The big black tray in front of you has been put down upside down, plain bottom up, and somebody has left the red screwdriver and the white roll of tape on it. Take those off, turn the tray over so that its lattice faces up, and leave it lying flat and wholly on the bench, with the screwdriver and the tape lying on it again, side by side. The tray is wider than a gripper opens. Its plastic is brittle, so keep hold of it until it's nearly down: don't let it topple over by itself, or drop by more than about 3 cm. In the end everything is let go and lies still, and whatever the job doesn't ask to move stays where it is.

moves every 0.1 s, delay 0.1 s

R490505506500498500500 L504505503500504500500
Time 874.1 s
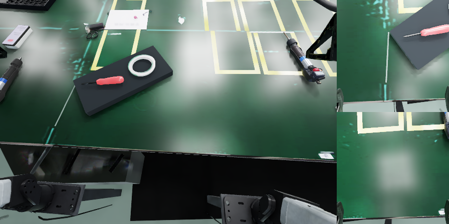C564 R577557310502587549600502492098 L401560320504590544600500492098

R480509513501496500500 L508509507499508501500
R471514520501495500493 L513514511499513501495
R467514524503495500493 L517514515500516501495
R468513526504496500495 L519516517501518501500
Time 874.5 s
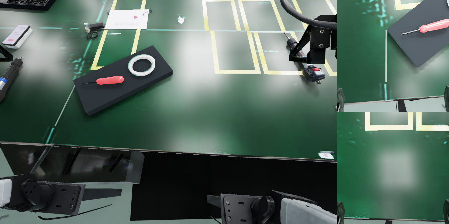C564 R570561313499588548600502499095 L402563320505591542599501486095

R480509521504499500500 L515510514502514500500
R480509522504500500493 L515510514502514499495
R477511525504499500494 L516510515502515499495
R468515528503496501500 L520514517501518499500
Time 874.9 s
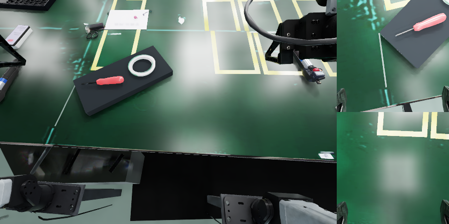C564 R561565318496587549600502505089 L406567323509591540596502474091

R476512523503498501500 L518512514501515499500
R477511523503498501494 L517511514501515499500
R474511524504498500494 L518511514501516500500
R467514528504496500500 L520514516501518500500
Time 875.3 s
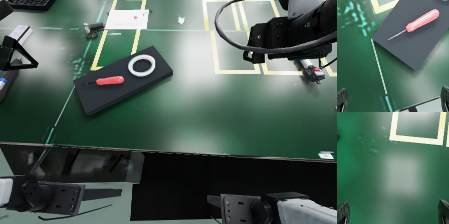C564 R552569324492586550599502511084 L409571327514592537592502461090

R475512523503498500500 L518512513500515499500
R476512523503498501493 L517513512500515499492
R474511524503498501493 L518512512501516499492
R467514527503496501500 L521515514501518499495
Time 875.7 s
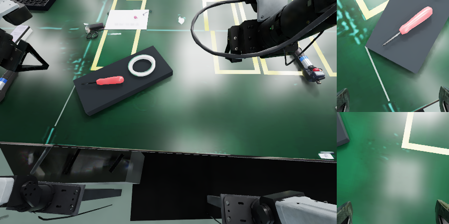C564 R543573330489586551599502517079 L413576330517593534586503449084

R474513522502497501500 L518512511500515498500
R474510523504497501494 L518513512500515498495
R472508525505497501494 L519513512500516498500
R465511528505495501500 L522514514500518499500
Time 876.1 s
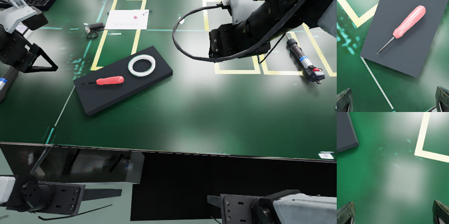C564 R534579336486586550597502522074 L417580333521593530578503437079

R472509524504497501500 L519510511501515498500
R472505525505497501493 L518509511501515498500
R470501528506497502493 L519507513502516498500
R464503531507495502500 L521511514501518498500
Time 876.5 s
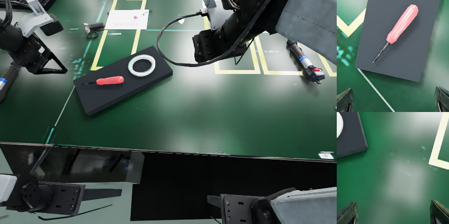C564 R525585341484586549596502528069 L421585336524594525569502427078

R471504525505496502500 L519507513501515498500
R471506524505496501494 L518506512502515498492
R468504526505496501494 L518504512502516498492
R461506530506494502500 L521507514502518497500
